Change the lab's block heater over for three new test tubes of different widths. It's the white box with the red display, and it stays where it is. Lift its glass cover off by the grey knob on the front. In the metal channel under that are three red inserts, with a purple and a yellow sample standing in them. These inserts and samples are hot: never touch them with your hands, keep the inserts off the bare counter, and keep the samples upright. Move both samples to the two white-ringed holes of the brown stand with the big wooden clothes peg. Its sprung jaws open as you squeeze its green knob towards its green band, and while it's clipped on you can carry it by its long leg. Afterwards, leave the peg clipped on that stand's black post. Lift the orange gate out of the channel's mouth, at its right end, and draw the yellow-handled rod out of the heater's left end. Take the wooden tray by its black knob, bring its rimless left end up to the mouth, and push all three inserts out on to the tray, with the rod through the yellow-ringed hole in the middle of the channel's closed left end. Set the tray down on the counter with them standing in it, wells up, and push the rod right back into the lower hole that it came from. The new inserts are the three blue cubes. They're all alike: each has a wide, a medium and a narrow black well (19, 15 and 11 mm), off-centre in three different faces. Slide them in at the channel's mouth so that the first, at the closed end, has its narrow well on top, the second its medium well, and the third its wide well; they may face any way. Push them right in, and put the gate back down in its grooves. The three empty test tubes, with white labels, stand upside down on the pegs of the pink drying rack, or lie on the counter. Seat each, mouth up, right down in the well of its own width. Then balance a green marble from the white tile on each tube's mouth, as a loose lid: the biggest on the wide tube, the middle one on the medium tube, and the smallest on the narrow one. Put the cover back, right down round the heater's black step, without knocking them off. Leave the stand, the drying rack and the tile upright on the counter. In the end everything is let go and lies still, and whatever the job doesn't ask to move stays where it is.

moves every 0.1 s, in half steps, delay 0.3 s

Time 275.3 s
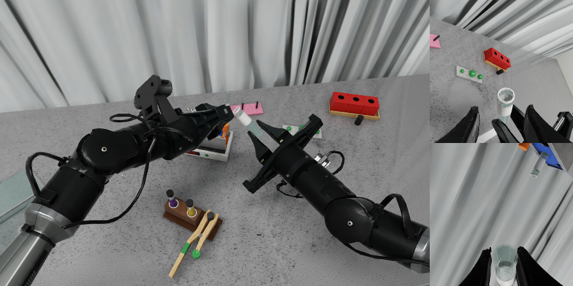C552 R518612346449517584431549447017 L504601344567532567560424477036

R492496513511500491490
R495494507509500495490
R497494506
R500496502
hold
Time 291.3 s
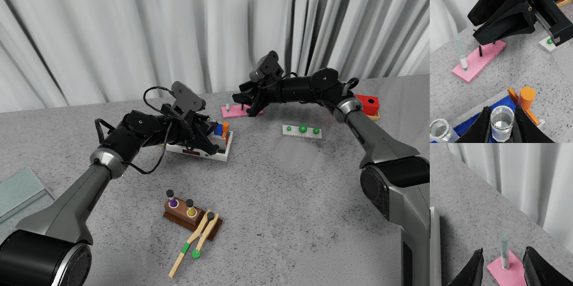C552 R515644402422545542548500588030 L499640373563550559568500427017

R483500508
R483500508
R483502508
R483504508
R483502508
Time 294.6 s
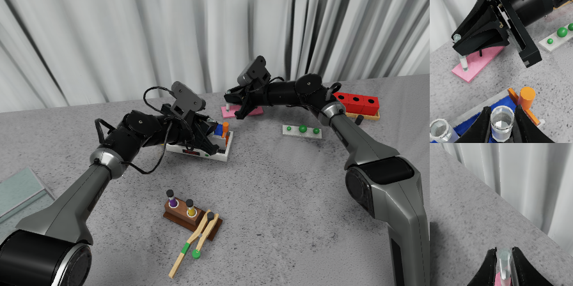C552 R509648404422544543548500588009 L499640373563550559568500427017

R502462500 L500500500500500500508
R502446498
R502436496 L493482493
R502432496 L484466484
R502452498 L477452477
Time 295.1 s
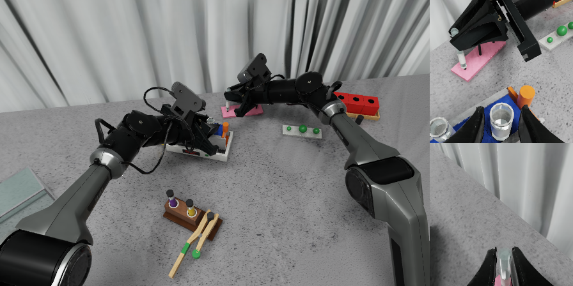C552 R509644405421544543549501587009 L499640373563551559568500427028

R504474500 L473444473
R503478490494504501492 L487450476501492494500
R500470482485506504492 L502458480501486490500
R494452465473508511492 L513460479502476482500
R489442454464510514492 L519454476505468476500
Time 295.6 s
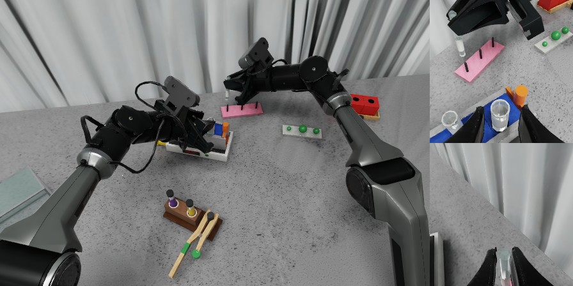C552 R509635404421544542548502588009 L496632369563550560569500427028

R486434446460512517492 L516448472507464473500
R484430446460512517492 L510444469508462469500
R486440446460512517492 L500446468508460467500
R486456448458514517492 L492450465508460467500
R486466450456514517492 L482456464508460469500
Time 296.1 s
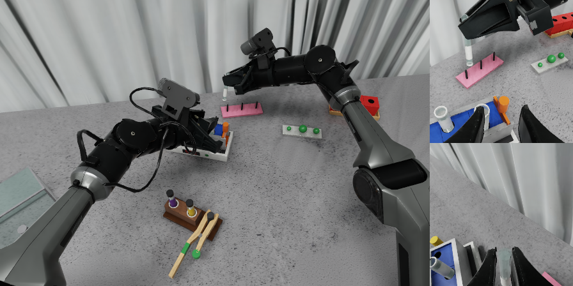C552 R507625396419545538552525582009 L499624363558542570579493440028

R486472450455514519492 L477460461510462469500
R486474450453514519492 L469464460510462469500
R484472452453514519492 L463468459512464471500
R482472451453514521492 L453474456512464471500
R481476453453512521492 L449478456511464473500
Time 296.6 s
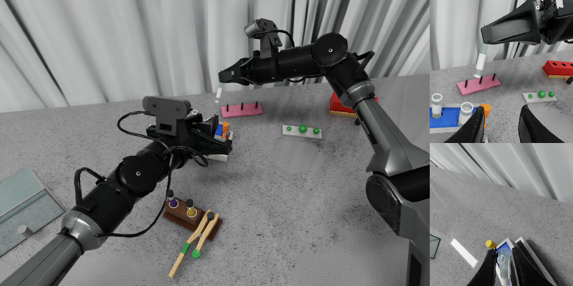C552 R504613382416545531554556563009 L497613352544525586588471463028

R479486457453512519492 L443482453511464473500
R479494459451512518492 L439486452513466475500
R476500463452512516492 L435492452513466477500
R476502467452510514492 L435496452515468480500
R482506482467508510492 L457500471511478489500
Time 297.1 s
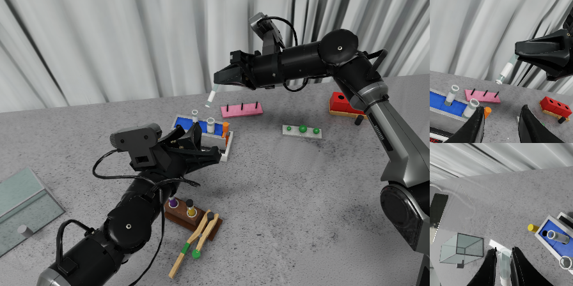C552 R501605372413543525550576541009 L489608342528513595585451482028

R482510484467506510492 L457502473513480492500
R480514481463508510492 L454504468513480492500
R480516485467506508492 L463504471512484497500
R476518483463506510492 L483502488511490505500
R474522481459506509492 L504500502510496515500
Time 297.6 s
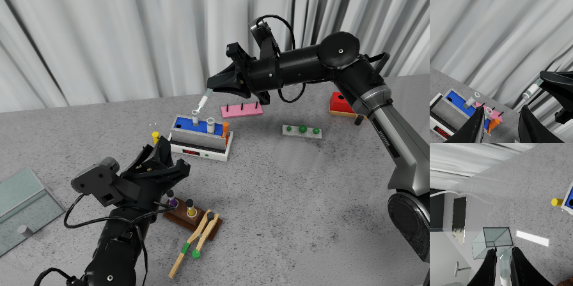C552 R498603364411542520545588516009 L475606331510505599575434496028

R473528477450508510492 L515502510508500519500
R471532476448508510492 L519502512508502521500
R468532478448508512492 L521502513508504521500
R466530480448508512492 L521502513507504523500
R466530482448508510492 L519502510508504521500
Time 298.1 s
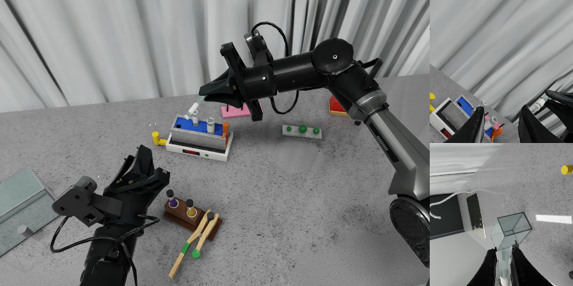C552 R494604357409540512539591487009 L469606327502502600569427500028

R466530484448508510492 L515500508506504517500
R465532486446506510492 L510496503506502513500
R465534486446506510492 L506494501503502506500
R465538486446506510492 L502496500
R463546485445506507492
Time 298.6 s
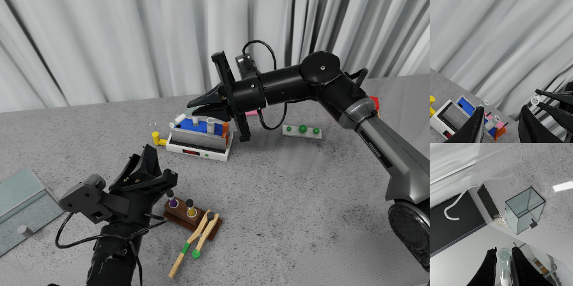C552 R488606351407537504531584456009 L472606329504500600574433497028

R472542495459504505492
R474540495461502505492
R476542495463502504492
R474544495463502504492
R478540497471502503492
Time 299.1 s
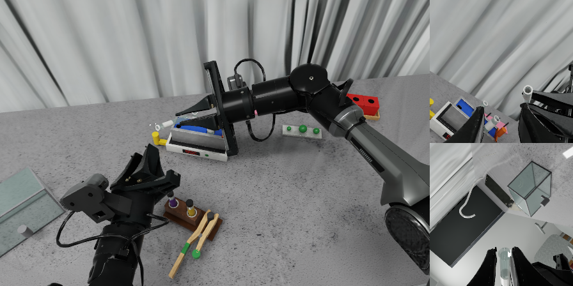C552 R484607347405531498524570433009 L472606329504500600576435497028

R480538500473500503492
R482538498473500503492
R480538496469500502492
R479540493469500502492
R481538494471498503492
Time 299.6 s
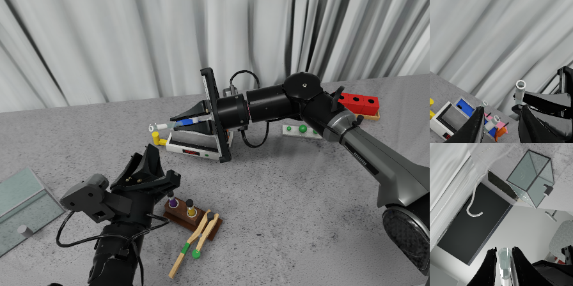C552 R481609345404528497521561424009 L472606329504500600576435497028

R484536496478498501492
R488534501484498500492
R490532501488498499492
R490530501490496499492
R492530501490496499492
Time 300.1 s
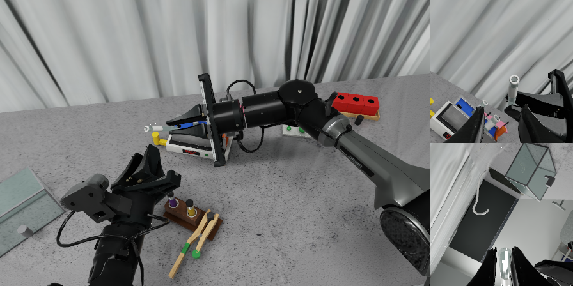C552 R479610344403525496517552416009 L472606329504500600576435497028

R492530499490496499492
R494524497492496499492
R495514495494496499492
R499506494
R499500494
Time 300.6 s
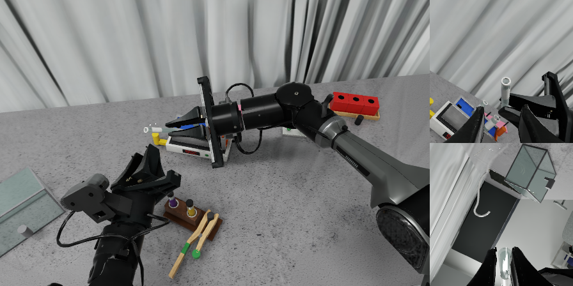C552 R478613345403525495517550415009 L472606329504500600576435497028

R500496496
hold
hold
hold
hold
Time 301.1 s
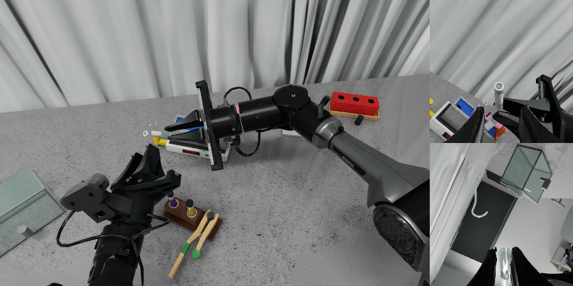C552 R478615344404526493519548414009 L472606329504500600576435497028

L500498518
L498498532
L499500538
L505504527
L505504523
L505502523
L503500523
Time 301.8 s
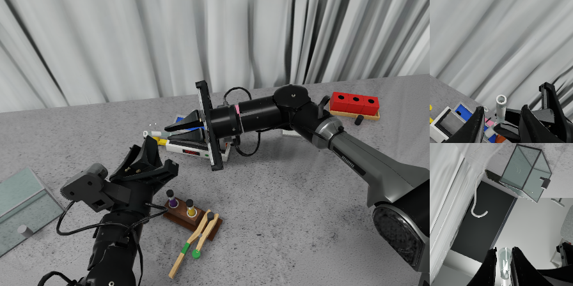C552 R478615344404526493519547414009 L471606333503500600575434497028

L502500520
L500500518
L498498520
L498498518
L499498512
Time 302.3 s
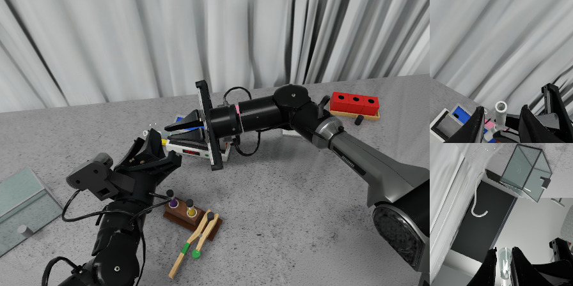C552 R478614344404526493519548414009 L472606337505500600576435497028

L497498506
L498496502
L496496502
L496496502
L496496502
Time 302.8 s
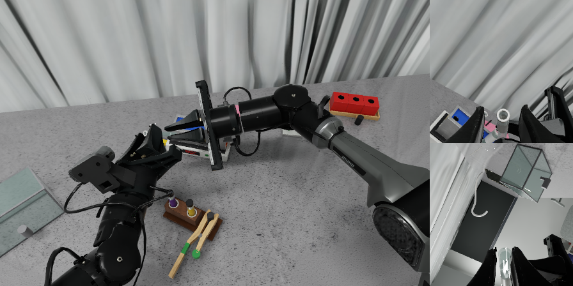C552 R478614344404526493519548414009 L472606340505501600576435497028

L496496500
L496498500
L496498500
L496498500
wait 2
L500500500500500498472
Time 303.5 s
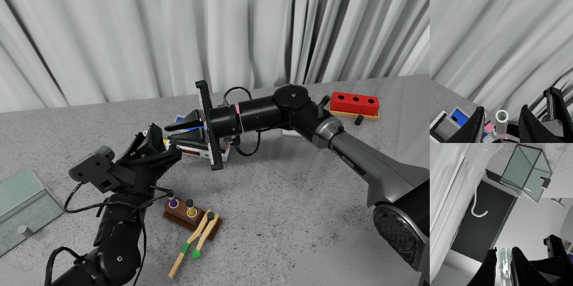C552 R478614344404526493519548414009 L472606340505501600575434497028

L500500500500500498472
L500502500500502500487
L500500500500502500491
L502502500500502500491
L502502498500502500491
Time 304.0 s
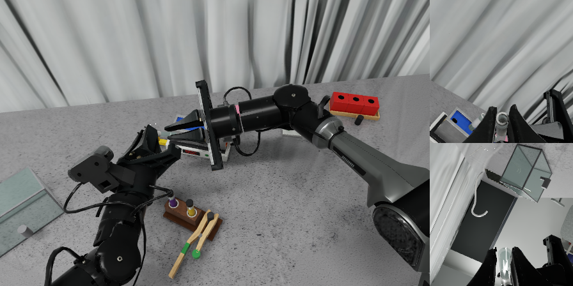C552 R478614344404526493519548414009 L472606340504500600575434497009

hold
hold
hold
hold
R500502500500500500521
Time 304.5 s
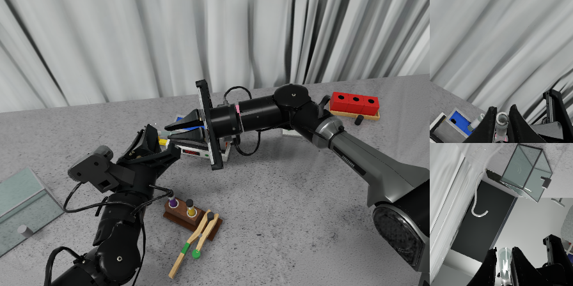C552 R478614345404525493519548414009 L472606340505500600575434496009

R500502500500500500521
R500502500500500500515
hold
hold
hold
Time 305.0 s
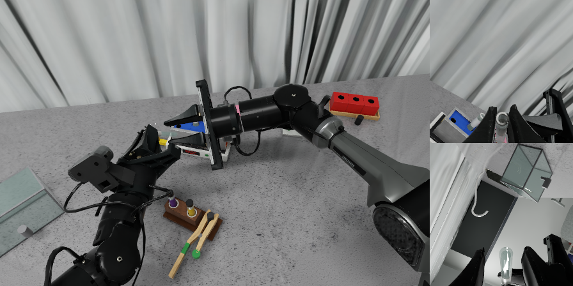C552 R478614345404525493519548414028 L472606340505500600575434496009

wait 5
R518494500
R538490503
R558484505
R570478504
R557486509509502491495 L508498517497506510491
R545494512514506484495 L516494534494514517491
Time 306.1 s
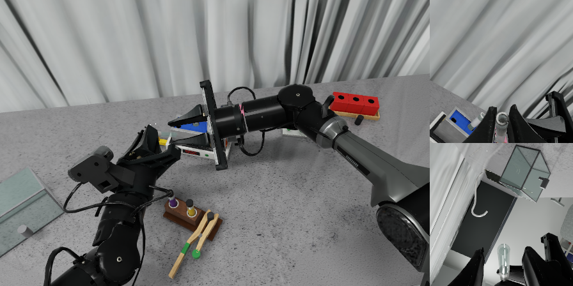C552 R481614345404526493519547414029 L472606340505500600575434496009

R540506519521508472500 L534484552493524527491
R543510527526512465500 L549478564492530531491
R548512538529514461500 L554478569492532535491
R551516544531516459500 L552478569492532535491
R554522549529514457500 L546478566492530533491
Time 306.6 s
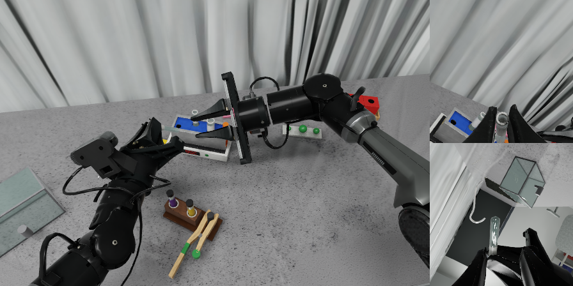C552 R492612346406534497522552417024 L474605345513504599581441492009

R556528553529514457500 L541478563492528533491
R558532555530512455500 L523484557490526533491
R560536554530508455500 L508488553490524533491
R562540556530506455500 L494492550490520531491
R563544560530504453500 L488494545490520529491
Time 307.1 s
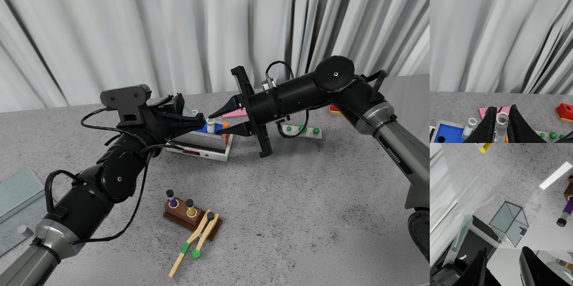C552 R502616351420560509536559428024 L485605361534521592591467473009

R565552562528504451500 L485498542490518529491
R566556567528502451500 L483502540488518529491
R563556564528500453500 L489516539491518525491
R559552564528500455500 L497528538491518523491
R550542556525500463500 L507520529496514514491
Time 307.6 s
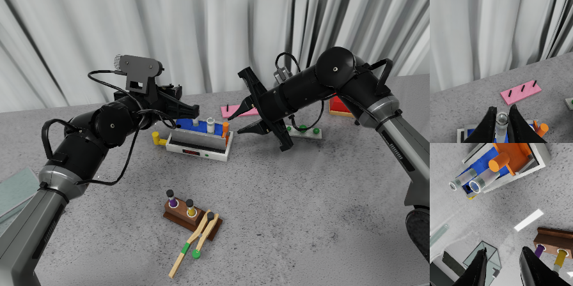C552 R512622356438576517553557437024 L481611371539540583592489462009

R552542557525500459500 L510492513500508500491
R557546561528498455500 L514466500505504491491
R564550566530496449500 L515448494508500485491
R568550569533496448500 L515442494510500485491
R570548571535496446500 L515444494510498483491
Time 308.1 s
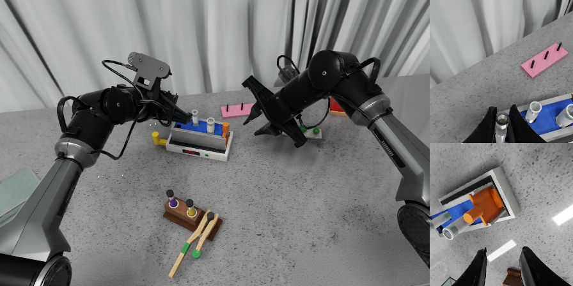C552 R522632362459588523570546446024 L478624378537556574588504453009

R570548573537494446500 L513444494508498483491
R571548575537494444500 L513450494508498485491
R573548577537492444500 L509460495506498487491
R573544575537492444500 L506476497503498490491
R573540575537490442500 L504490500
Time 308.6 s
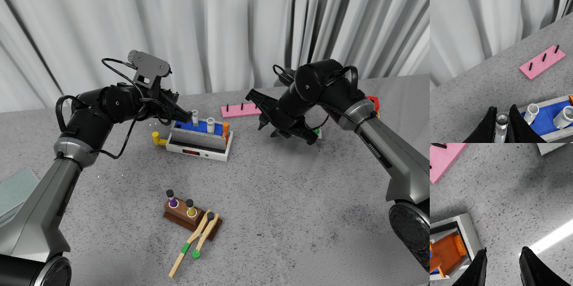C552 R532641367482593531583531453024 L478621378538554575588503453009

R569534575537490444500 L500512502
R562524572537488448500 L500524502
R552514567534488456500 L500530502
R535500557528490469500 L500540500
R522490547523490479500 L500540500
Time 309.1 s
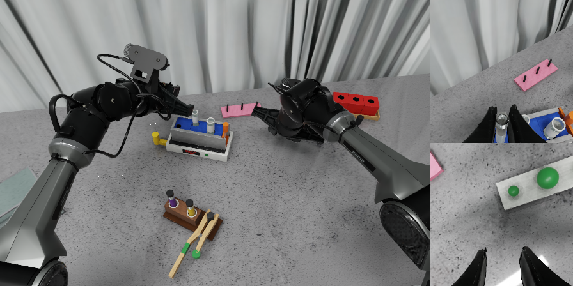C552 R545654375511590542591508460024 L479617378540550577589499454009

R513484542520490482500 L500540500
R513484540520490484500 L500530498
R513484540520490484500 L498528498
R514484538520490484500 L498528498
R514484534516492484500 L500530498
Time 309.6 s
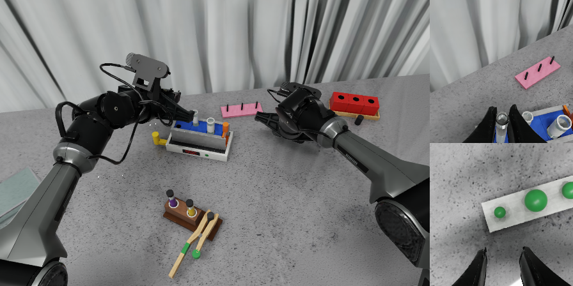C552 R548656377516587546592503461024 L479622378540549577589499454009

R513486526512494485500 L500532498
R512486518509496489500 L498532496
R508484513507496493500 L500528496
R505486509507498495500 L500522496
R503490504 L500516496
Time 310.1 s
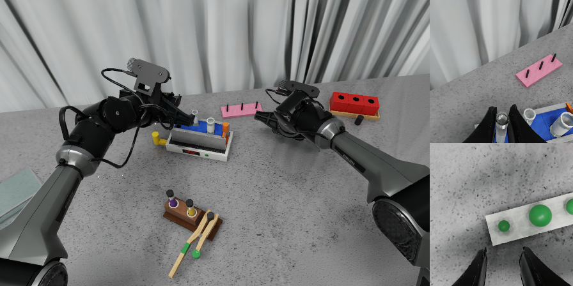C552 R549656380519584551593501464024 L479625378540549577589499454009

R502492502 L500518496
R502494500 L500518496498502504491
R500496500 L500514496
L500510498
L500504498
